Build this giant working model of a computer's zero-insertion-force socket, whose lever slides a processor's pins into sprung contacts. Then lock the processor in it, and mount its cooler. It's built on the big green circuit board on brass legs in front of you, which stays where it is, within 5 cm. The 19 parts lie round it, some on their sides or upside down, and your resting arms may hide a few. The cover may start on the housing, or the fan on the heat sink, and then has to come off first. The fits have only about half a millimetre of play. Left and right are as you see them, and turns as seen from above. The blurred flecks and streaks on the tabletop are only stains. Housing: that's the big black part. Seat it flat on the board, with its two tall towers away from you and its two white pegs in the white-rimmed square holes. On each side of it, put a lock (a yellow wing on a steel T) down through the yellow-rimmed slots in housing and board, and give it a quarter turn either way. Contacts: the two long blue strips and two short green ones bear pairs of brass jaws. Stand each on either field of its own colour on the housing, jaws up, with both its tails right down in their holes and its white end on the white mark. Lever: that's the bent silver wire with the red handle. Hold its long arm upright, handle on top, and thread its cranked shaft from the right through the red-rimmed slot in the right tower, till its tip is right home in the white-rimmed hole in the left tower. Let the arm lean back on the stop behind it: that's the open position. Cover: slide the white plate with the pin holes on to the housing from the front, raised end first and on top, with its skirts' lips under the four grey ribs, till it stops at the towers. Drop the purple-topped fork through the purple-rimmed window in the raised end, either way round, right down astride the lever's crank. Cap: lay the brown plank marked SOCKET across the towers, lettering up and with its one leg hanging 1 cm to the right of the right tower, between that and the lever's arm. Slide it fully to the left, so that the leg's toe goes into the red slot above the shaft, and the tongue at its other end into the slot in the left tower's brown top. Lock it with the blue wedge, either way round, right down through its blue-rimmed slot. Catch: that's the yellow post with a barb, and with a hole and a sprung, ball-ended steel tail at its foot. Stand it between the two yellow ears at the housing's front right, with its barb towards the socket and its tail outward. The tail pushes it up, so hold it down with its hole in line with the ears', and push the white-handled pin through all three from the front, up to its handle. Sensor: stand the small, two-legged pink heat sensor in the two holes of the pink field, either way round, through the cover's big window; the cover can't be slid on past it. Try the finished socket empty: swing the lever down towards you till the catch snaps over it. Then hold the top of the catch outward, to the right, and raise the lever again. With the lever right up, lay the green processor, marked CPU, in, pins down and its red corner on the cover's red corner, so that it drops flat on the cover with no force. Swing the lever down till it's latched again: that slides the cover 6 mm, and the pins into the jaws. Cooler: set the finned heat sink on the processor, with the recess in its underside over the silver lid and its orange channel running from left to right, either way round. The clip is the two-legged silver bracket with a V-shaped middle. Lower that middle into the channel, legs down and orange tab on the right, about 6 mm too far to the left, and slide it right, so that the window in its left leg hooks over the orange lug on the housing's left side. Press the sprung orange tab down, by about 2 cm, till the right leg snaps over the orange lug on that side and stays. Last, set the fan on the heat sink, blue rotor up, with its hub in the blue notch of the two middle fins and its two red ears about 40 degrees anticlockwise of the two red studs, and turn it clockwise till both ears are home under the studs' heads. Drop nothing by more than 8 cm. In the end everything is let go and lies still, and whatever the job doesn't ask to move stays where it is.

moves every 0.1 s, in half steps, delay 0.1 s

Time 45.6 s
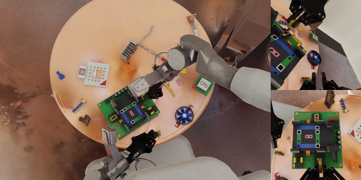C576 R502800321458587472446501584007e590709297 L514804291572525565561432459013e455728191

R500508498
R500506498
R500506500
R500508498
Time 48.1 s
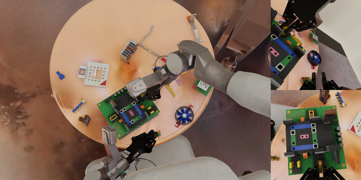C576 R501807322455587479459501591007e588712293 L514804291572525565561432459013e455728191

R504500501500570502494
R506500501498570500494
R506500501498570500494
R504500501500570500494
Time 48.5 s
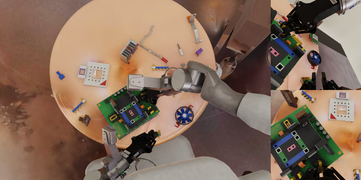C576 R501807323450587504510501600007e596717280 L514804291572525565561432459013e455728191

R502500498500572502494
R503500497498572502494
R504500499498572502494
R503500497498572502494e416536377
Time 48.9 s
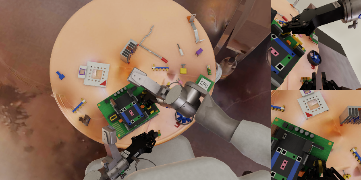C576 R502807325460587529558500582007e591726261 L514804291572525565561432459013e455728191

R503500495497572503494e399526382
R499500494497544503494
R496502491495512503494
hold
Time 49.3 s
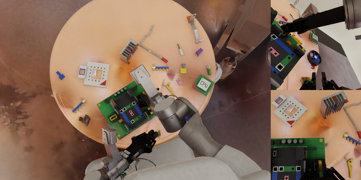C576 R502807324472587542584501554007e577730243 L514804291572525565561432459013e455728191

hold
R502500500500500500514
R502498500500500500506
hold
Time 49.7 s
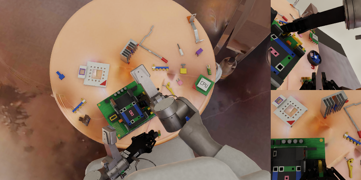C576 R502807324472587541584501554012e577730243 L514804291572525565561432459012e455728191

hold
hold
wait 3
R502496498
R503490495
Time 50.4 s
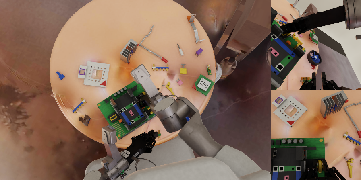C576 R502806324472587541584501554013e577730243 L514804291572525565561432459012e455728191

R506484493
R508482492
R508478490
R509474488
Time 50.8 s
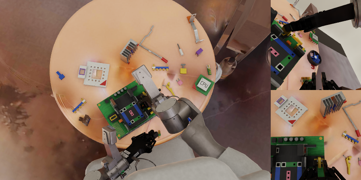C576 R503803323472587541584501555013e579730241 L514804291572525565561432459012e455728191

R508476490
R508482492
R520472511494508499500e503500507
R533460528487516495500e488504516
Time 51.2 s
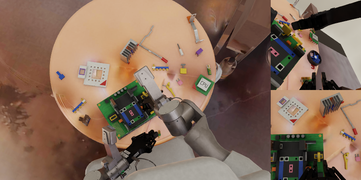C576 R506799320473588540584502554013e580729240 L514804291572525565561432459012e455728191

R554452561481526494500
R565452578475534494500
R576468591473540492500
R593484596468540487500e525488647
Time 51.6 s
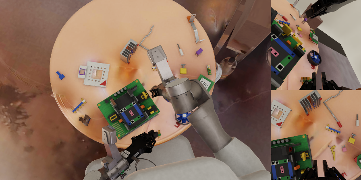C576 R515792328482594530593506537013e576730247 L514804291572525565561432459012e455728191

R608506606465542484500e509482647
R613524611461546483500e489474643
R593558596470538487500e491468625
R558582570485526493500
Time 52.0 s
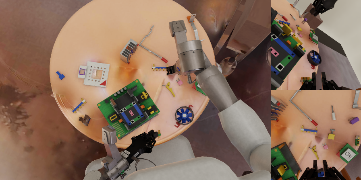C576 R532797344495599510599504512013e577728269 L514804291572525565561432459012e455728191

R536596532487514493500
R530590523489510494500
R522564521493508496500e491470558
R519544514495506497500e494474546
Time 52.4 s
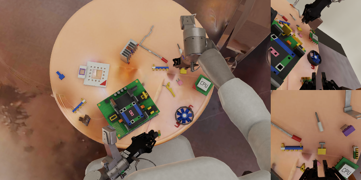C576 R539815351498600501600502500013e575722283 L514804291572525565561432459012e455728191

R513518513
R508504508
R501500504
hold
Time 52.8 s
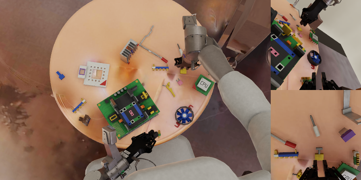C576 R541819352499600500600501498013e574720288 L514804291572525565561432459012e455728191

hold
hold
R502506502500500498521
R499510504500500498521
R498510502500500500514
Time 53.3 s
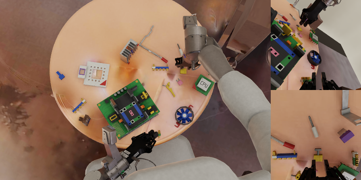C576 R542820353500600500600500498026e574719289 L514804291572525565561432459012e455728191

R496510501
R500512502
R498510502
R498508502
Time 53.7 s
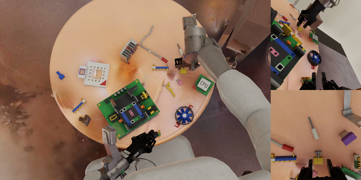C576 R542822353500600500600500498033e573719290 L514804291572525565561432459012e455728191

R496510501
R498510502
R498510502e499490512
R498510502e499490514
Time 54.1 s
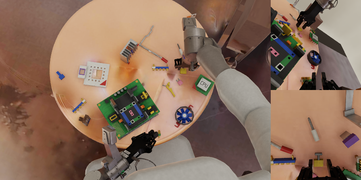C576 R541824353499600500600501498033e571718291 L514804291572525565561432459012e455728191

R503508503
R503506503
hold
hold
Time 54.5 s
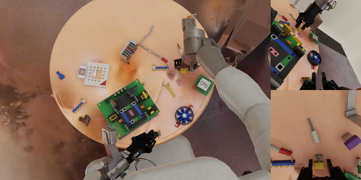C576 R541825353500600500600500498033e571717293 L514804291572525565561432459012e455728191

hold
hold
R498502500500502500476
R500502500500502500476
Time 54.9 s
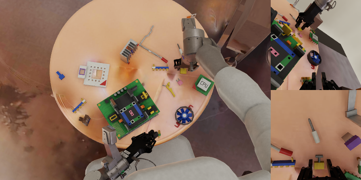C576 R541826353500600500600500498029e571716293 L514804291572525565561432459012e455728191

R500500500500500500485
R500500500500500500487
R500500500500500500487
R500500500500500500487
R500494500 L494474507500498502500
R500488500 L486446515
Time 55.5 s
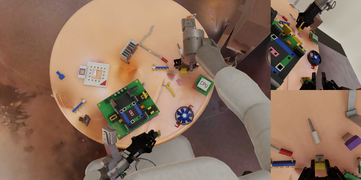C576 R541825353500600500600500497023e571717293 L513803291572526565561432460012e455728190

R500482498 L478410524504494501500
R503480497 L471394528505490503500
R502472498 L463392537505488503500
R502466500 L455398545506484501500
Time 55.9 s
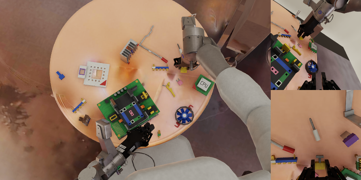C576 R541822353500600500600500498023e573718291 L509787297568526569564433462012e453725183

R477462493501506513490 L436436566509478504500
R450460485501512525490 L424470577509476506500
R422450475500516537490e534516465 L416490586509474506500
R408438473499520543490e534518458 L415494590509472506500
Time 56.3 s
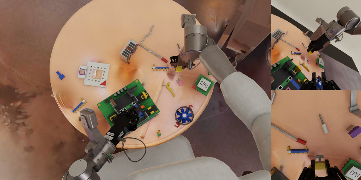C576 R532813351487599500599513492023e577720286 L495776310556525579572438469012e454725183

R406434471501518543490 L423498581507474506500
R402432470500520545490 L430496575509478504500
R399434465500520547490 L449498556507484504500e490512537
R397432467500520547490 L462500541503488503500e484508527
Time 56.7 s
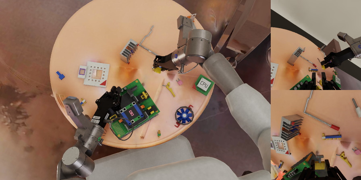C576 R512799346457590505588543478023e581724277 L480775325540521589579442479012e456728190

R397432465498520547490 L486500519
R397430467498520547490 L497500505
R405436467499520543490
R415444469500518539490
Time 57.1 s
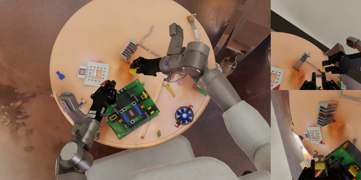C576 R491785341431572513565568467023e580728266 L477775329537521591580443481012e454729193

R438460476500512529490 Le484500500
R459472483500508518490 Le482500500
R481484494500504510490
R495494497
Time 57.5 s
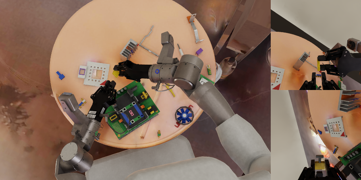C576 R479778337421558519549579463023e577730259 L477775329537521591580443481012e452729193

hold
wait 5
L503500507
L504502511
L504502509
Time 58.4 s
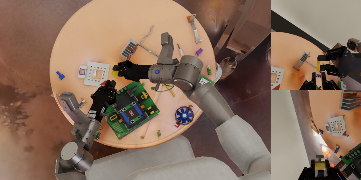C576 R479777337420557519548579462023e576730258 L477776330537521591580443481012e452729194

L506502510
L508502512
L506500511
L506500511e489502512
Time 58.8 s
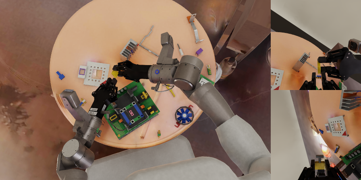C576 R479777337420557519548579462023e576730258 L478776331537521591580443481012e452729196

L506502511e489502514
L507502508
L504502509
L504500511
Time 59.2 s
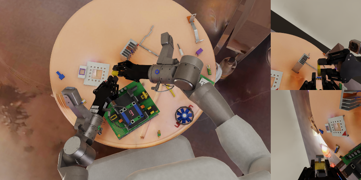C576 R479777337420557519548579462023e576730258 L479777333537521591580443481012e451730198

L506500510
L505500507
L503500503
Le491500502
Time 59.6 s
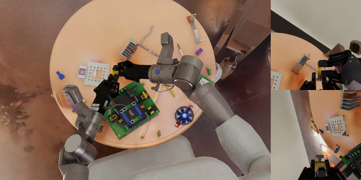C576 R479777337420557519548579462023e576730258 L479777335537521591580443481012e451730199

Le491500502
hold
L502500502502500500487
L502500502502500500487
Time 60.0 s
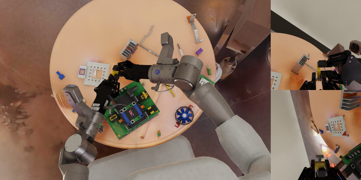C576 R479777337420557519548579462023e576730258 L479777335537521591580443481009e450730200

L500502500500500500494
L500502500500500500494
L500502500500500500494
hold
R500500500500500500514
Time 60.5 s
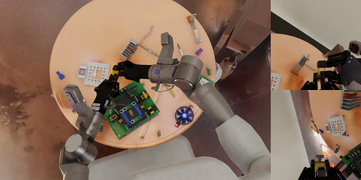C576 R479777337420557519548579462024e576730258 L479777335537520591580443480006e450730200

R500500500500500500507
hold
hold
hold
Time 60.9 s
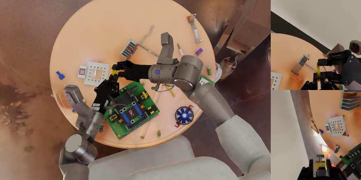C576 R479777337420557519548579462031e576730258 L479777335537520591580443480006e450730200

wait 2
R504498499
R509494498
R515490497
R519490496
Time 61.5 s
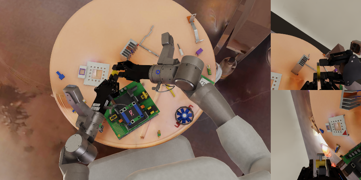C576 R480776336420557519547580462031e577730258 L479777335537520591580443480006e450730200

R523486497 L500476492494506509494
R528484496 L500454484488514516494
R522464484507496497500 L497424475486524528494
R515448470513492497500 L497416469480530535494
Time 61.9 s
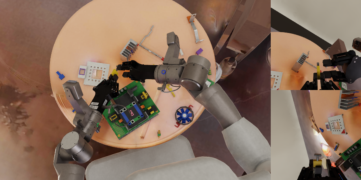C576 R484772335420557519548580463031e581730255 L479772333541530586583448479006e445729198

R509424449523486497500 L497424469482532537494
R513412433530480494500 L496442472482532537494
R514436407541472493500 L496468471480532536494
R518464391549468492500 L496480472482532537494
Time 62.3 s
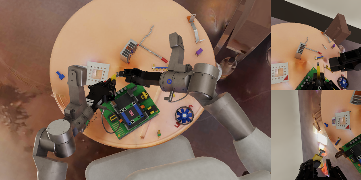C576 R486757325419555521553583484031e589727249 L479761325548555568588466466006e432726201

R520492373549464490500 L496490472482532537494
R520502371549464490500 L496492472480532536494
R520536380543468491500 L496494472479532538494
R518564391539470492500 L496494472479532538494e379400623
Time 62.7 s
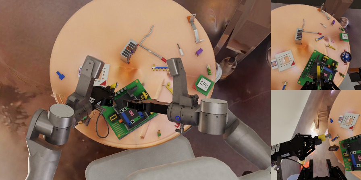C576 R489754303417551523556578529031e606719239 L479760318544577547585481451007e420720214

R514598419524478493500 L486502472480534543494
R512620445511486494500 L476514470478534546494e410344650
R510628465510492494500e483512492 L469540473477534548494e455362640
R508626473509494496500e471522492 L470560479479534547494
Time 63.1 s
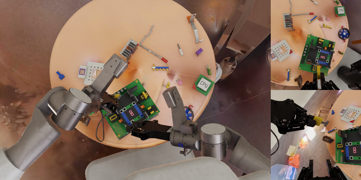C576 R492773289416550520553569550031e613714237 L479762310532592524575491435007e403700239

R503622476509494498500 L480580481484528537494
R505624477509494496500 L489592483486522528494
R503614478507494495500 L493602478485518523494e546492559
R500604480507494497500 L494602480487516522494e552492561
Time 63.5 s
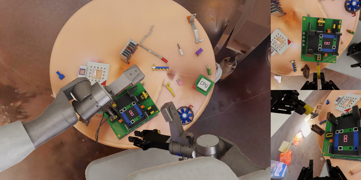C576 R493797284416550520552564557031e607718237 L477779306512599508562499422007e407689257

R501576488506496499500 L491584486490514518494
R502554492504498499500 L490568490491512514494
R498526498 L495548497496506509494
R498510500 L496532499
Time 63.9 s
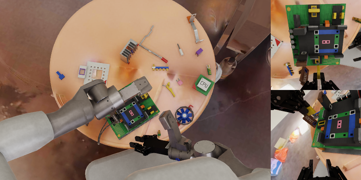C576 R493810282416550520551562560031e600722238 L476794303501600501555500416007e416689266

R496500501 L498522500e514478521
L498516498e513470525
L490506506
L493502505
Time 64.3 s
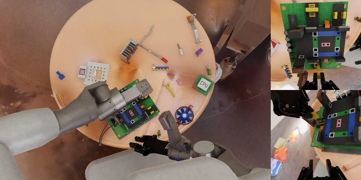C576 R493811282416550520551562560031e600723238 L476798303500600500555500416007e419687269

hold
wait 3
L498502500
L498504500500498502494
L498506500
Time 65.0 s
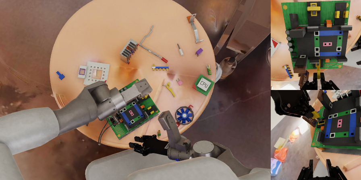C576 R493811282415549520550562561031e599723239 L475799303499600501555501416007e419686270

L500506498e514478519
L502506498e516472522
L493504505
L495506503
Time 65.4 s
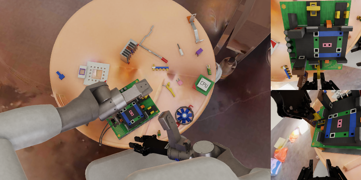C576 R493811282415549520550562561031e599723239 L476800303499600500555500417007e421684272

L500506500
L502506500e512486513
L500508500e513484515
L498510502
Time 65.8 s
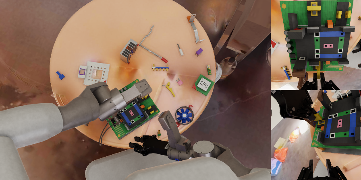C576 R493811282415549520550562561031e599723239 L476801303499600500556501417007e423683273

L498512500
L500512500
L498512500
L500512500
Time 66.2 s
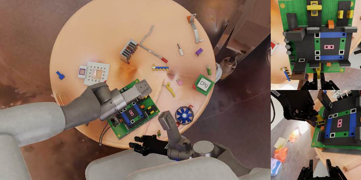C576 R493811282415549520550562561031e599723239 L476803303499600500555501417007e424683274

L500512500
L500508500
L498506500
hold
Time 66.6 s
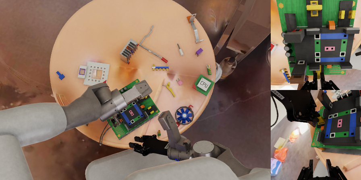C576 R493811282415549520550562561031e599723239 L476804303499600500555501417007e425684274

hold
L500500500
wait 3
L500500498500470500494
L500500498500440500494
L503502497500430498494
